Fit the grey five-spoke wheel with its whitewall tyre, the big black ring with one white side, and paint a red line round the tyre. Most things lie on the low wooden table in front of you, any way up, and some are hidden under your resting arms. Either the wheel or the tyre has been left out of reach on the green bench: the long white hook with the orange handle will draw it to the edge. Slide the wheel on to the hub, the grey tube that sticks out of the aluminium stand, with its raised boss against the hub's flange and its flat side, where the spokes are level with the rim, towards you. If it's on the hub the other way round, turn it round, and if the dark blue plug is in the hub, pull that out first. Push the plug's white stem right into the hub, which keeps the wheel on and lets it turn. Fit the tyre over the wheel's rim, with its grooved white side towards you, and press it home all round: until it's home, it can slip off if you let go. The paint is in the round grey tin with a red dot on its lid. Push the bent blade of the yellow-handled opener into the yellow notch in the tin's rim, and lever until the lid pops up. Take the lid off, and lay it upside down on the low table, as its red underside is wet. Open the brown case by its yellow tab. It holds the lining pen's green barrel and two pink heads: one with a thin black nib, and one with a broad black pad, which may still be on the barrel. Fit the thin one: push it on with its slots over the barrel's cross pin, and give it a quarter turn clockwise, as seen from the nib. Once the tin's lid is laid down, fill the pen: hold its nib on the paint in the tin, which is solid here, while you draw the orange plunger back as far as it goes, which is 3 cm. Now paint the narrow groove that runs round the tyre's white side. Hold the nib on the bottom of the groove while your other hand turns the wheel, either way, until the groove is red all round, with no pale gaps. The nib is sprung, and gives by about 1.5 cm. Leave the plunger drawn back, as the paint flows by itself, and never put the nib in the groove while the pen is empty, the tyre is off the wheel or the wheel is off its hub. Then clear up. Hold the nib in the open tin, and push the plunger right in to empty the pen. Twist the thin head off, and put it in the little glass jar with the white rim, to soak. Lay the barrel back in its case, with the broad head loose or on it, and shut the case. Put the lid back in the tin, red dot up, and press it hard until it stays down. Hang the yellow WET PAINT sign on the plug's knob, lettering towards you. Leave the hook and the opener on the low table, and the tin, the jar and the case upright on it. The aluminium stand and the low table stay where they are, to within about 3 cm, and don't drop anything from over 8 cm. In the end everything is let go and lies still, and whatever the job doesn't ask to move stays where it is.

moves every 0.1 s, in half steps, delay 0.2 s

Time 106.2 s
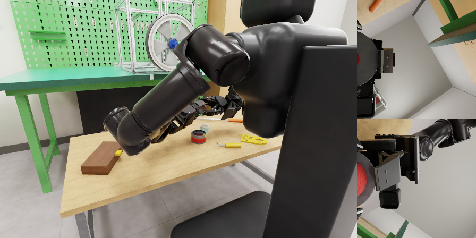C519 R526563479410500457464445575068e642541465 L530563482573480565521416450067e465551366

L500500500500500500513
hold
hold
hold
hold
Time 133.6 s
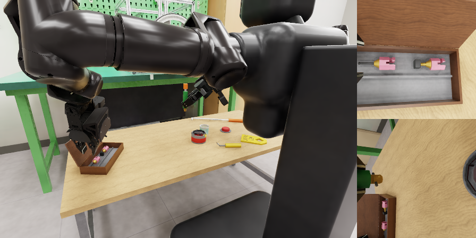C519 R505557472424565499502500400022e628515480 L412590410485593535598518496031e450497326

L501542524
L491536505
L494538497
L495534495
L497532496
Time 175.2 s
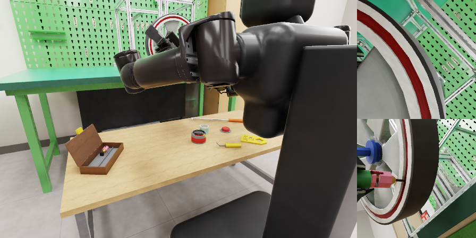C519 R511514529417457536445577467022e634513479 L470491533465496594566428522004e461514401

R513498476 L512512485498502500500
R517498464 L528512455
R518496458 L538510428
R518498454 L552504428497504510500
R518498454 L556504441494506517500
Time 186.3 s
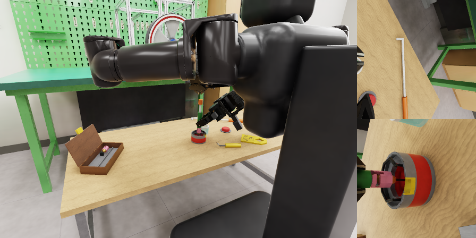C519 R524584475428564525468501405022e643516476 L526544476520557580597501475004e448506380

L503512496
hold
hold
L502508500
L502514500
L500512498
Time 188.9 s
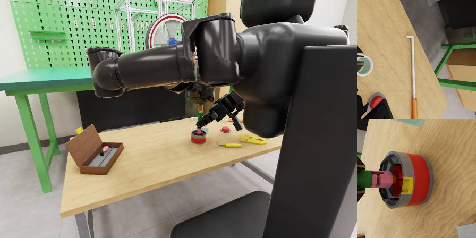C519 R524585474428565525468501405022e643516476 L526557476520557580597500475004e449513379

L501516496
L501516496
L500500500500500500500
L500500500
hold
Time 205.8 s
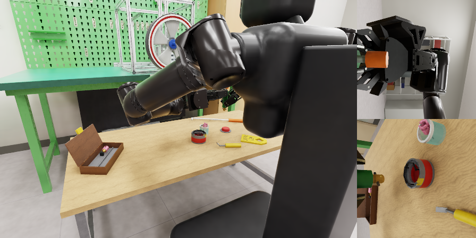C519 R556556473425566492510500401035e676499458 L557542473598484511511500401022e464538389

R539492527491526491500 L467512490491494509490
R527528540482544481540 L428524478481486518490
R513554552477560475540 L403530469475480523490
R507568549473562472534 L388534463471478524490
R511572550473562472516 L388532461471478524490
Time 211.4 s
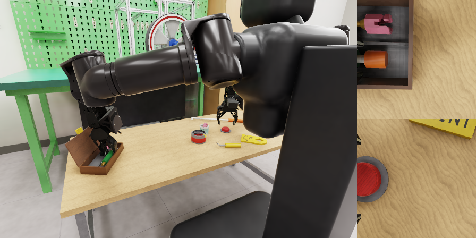C519 R570599509500600500400500507080e643513477 L423604432517598511599484496029e446515364

L484422500508500503500
L469400494527498508478
L459384492545496512478
L446376481552494515486
L452378481552496515500
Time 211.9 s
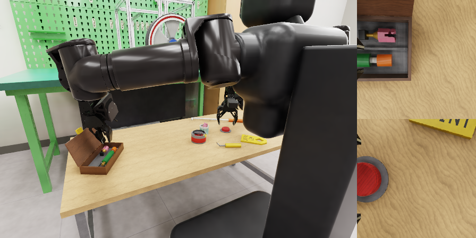C519 R570599509500600500400500507080e643513477 L417583432512595529599489495009e445508353

L434412483539498513500
L415448487527498510500
L400498495514498504500
L384528494
L426558498
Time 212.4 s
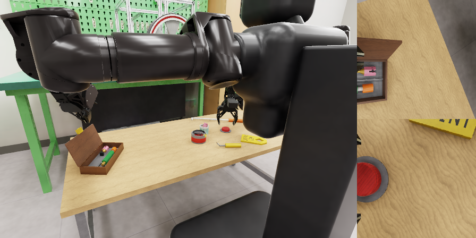C519 R570599509500600500400500507080e643513477 L398563430503581558600501494005e447501334

L470572500
L513552494
L539524493
L563496494
L579488497
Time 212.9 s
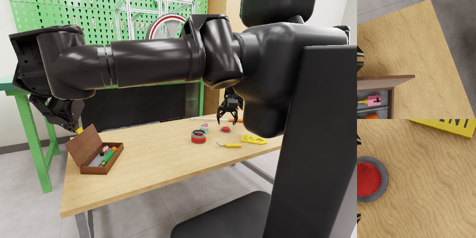C519 R570599509500600500400500507080e643513477 L392574430502581558600500496004e446504338

L585492495
L587500496
L583518495
L581532495
L575548494
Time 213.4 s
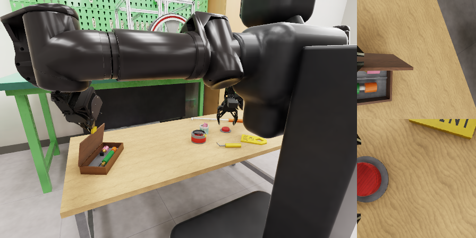C519 R570599509500600500400500507080e643513477 L411573429502581558600500496004e449500329

L568558493
L556572491
L545578492
L531570494
L523560495
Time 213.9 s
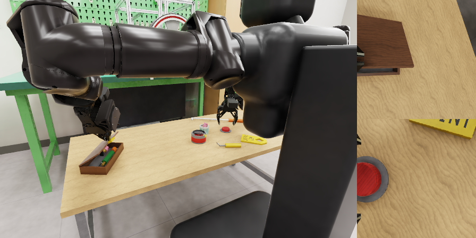C519 R570599509500600500400500507080e643513477 L425587429502581558600501496004e450500327

L509544495
L503534494
L500496498
L500464498
L497442504
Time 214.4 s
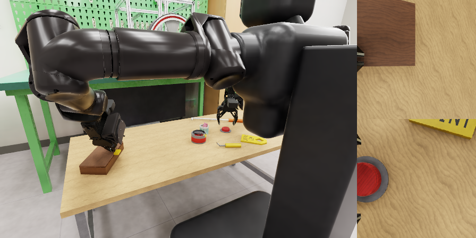C519 R570599508500600500400500507080e643513477 L428596428503582557600500495004e449502328

L497438506
L499460506
L499482504
hold
hold
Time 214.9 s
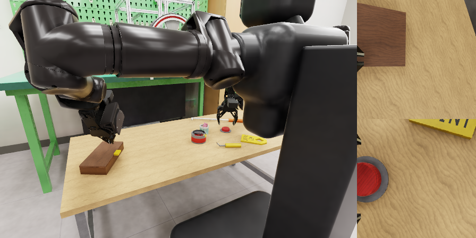C519 R570599508500600500400500507080e643513477 L428586428502582557600500495004e450499326

hold
R500506500
R500512500
R500514498
R500514498
R500514500
R502514500
R502516500
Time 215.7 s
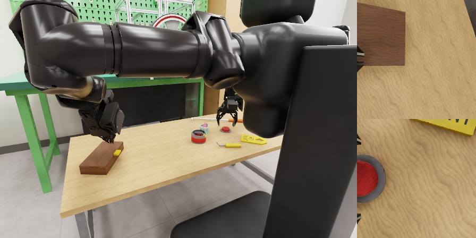C519 R570602508500600500400500507080e642514477 L428586428503582557600500495004e450499326

R502516500
R502514500
R502514500
R500516500
R500516500
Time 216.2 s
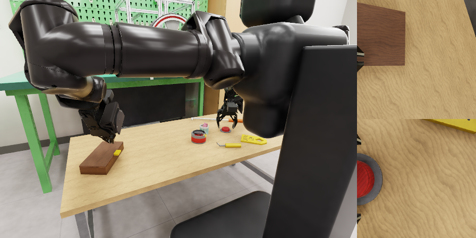C519 R570605508500600500400500507080e642515477 L428586428503582557600500495004e450499326

R502516500
R502516500
R502514500
R500510500
R500510500
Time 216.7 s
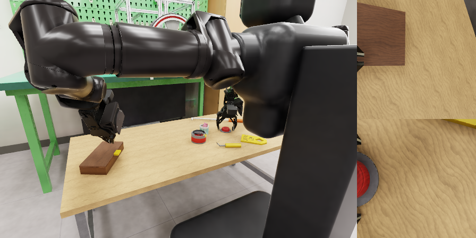C519 R570609508500600500400500507080e641516477 L428586428503582557600500495004e450499326

R500508500
R502508500
R502508500
R502508500
R500506500
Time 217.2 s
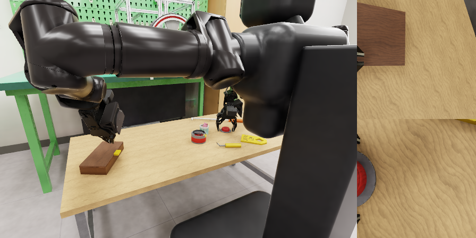C519 R570610508500600500400500507080e640517477 L428586428503582557600500495004e450499326

R500500500
hold
R500498500
hold
R502496500
R502492500
R500492500500500500473
R500496500500500500474
R500498500500500500481
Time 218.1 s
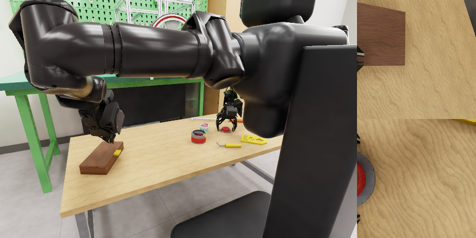C519 R570610508500600500400500506074e640517477 L428586428503582557600500495004e450499326

R500500500500500500488
R500500500500500500488
R500500500500500500488
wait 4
R500482500 L519498509503500492540
R500462500 L536494517506502485540
R485442494492504513490 L570486534512506471540
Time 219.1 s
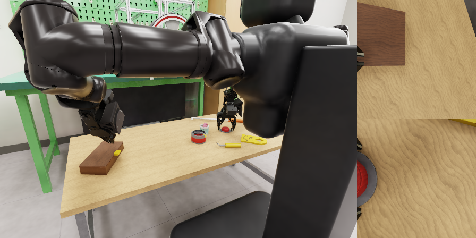C519 R570609508501600500400501506068e641516477 L429586429504581558600498496015e450499326

R470432486485506524490 L597482547517508460540
R449430473470512540490 L610480553520510456540
R431432460459514553490 L612482551518510454530
R431438460456516557490 L612484551518510454515
R435442461456518555490 L610484551518510454505
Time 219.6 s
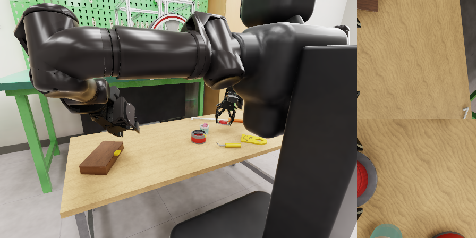C519 R560592501473594479404476516068e645515476 L453580440535565568593465486083e449502330

R433442457454518556490 L610486549518510454500
R433444457454516556490 L610486549518510454500
R435446457454516554490 L611486547518510454500
R433446455454516556490e489568478 L610486549518510454500
R434446453454516556490e481576475 L610488549516510454500
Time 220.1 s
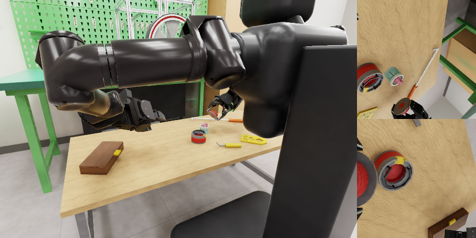C519 R541576490427553456431444546068e646523473 L482573454562531572569435469087e447512339

R434448453452516556490 L610488549516510454500e517586557
R450462463464510542490 L610486549516510454500e527594558
R467478473476508527490 L606482551519506452500
R485486492488506513490 L578490537513504465500
R496496497 L553498523507504477500
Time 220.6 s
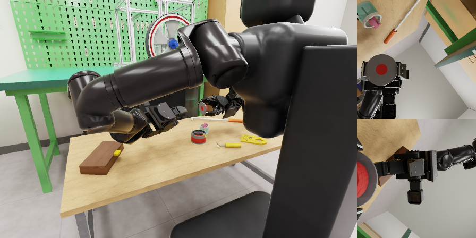C519 R527564480410502456463442572068e641536469 L510567467573490568534419451087e450529352

L520500513503502490500
L507504505
L498504502
hold
hold
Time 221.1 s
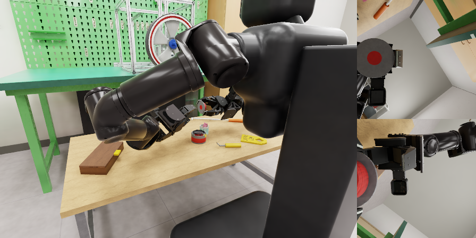C519 R526563480410500456464442573068e641538468 L516566470573480566525418448087e454537360

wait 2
L513498510
L523494521
L540488536
L546484545
L543484540
L534486533
L527490528
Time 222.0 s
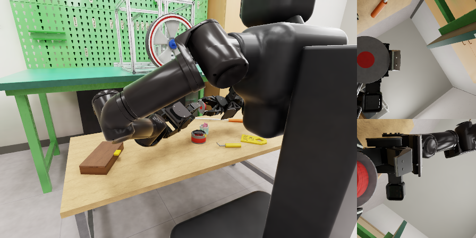C519 R526563480410500456464442573068e641538468 L526564477573480566525418448087e457540365

L523490523
L510494513500500500467
L501498506500500500467
L497500504500498500476
L500498502500498500488
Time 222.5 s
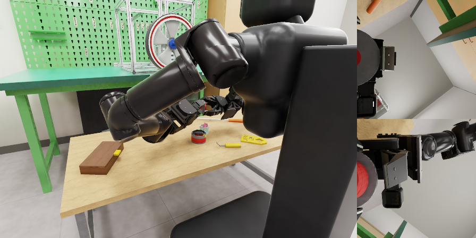C519 R526563480410500456464442574068e641538468 L530563482573481566525418448067e459542370

L500498502500500500488
L500498500500500500488
L500498500
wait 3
R498500500500500500516
R498500500500500500516
R500500500500500500513
hold
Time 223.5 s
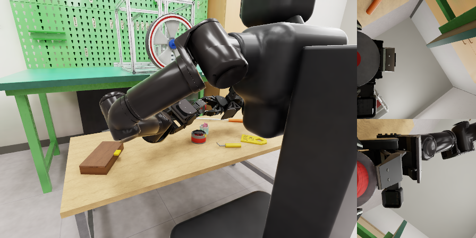C519 R526563480410500456464442574078e641538468 L530563482573481566525418448067e459542370

hold
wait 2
R519500509
R538500517
R555508528506502489500 L495508495498504514490
R561514526511502477500 L491514491497508526490
